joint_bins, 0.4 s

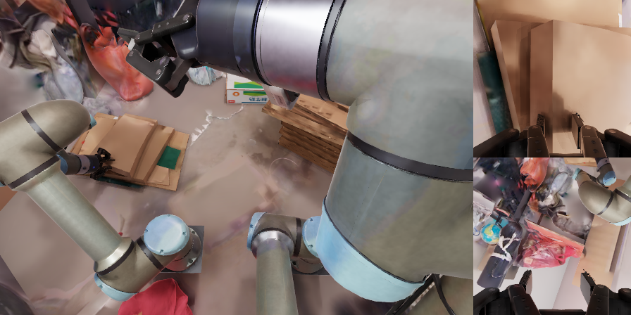R joints 83 -136 72 -84 -34 -48, 85 127 1027, 57 76 -30, -81 46 -35, 60. L joints 133 -43 92 28 118 -28, 377 585 120, 48 -21 -85, 80 -29 52, 33. Camera -181 31 1202, 49 -1 -87, 1 -100 1

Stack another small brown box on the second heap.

128 128 128 128 128 128 176 152 124 143 129 134 155 1
